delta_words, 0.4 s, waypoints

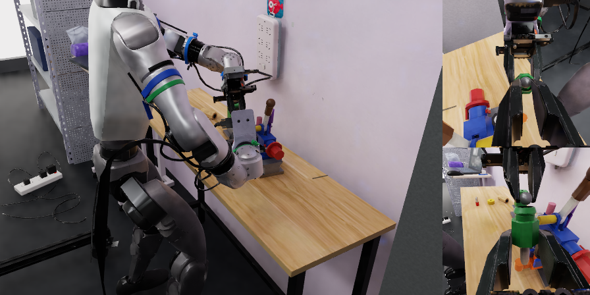R 48 447 878, -7 9 99, 99 -10 8, 26. L 43 407 899, 12 48 -87, -99 10 -8, 11. Camera 585, 0 48 88, 100 0 0

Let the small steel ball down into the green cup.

R near 1 tipaway 0 close 26 L down 3 tipaway 1 close 11
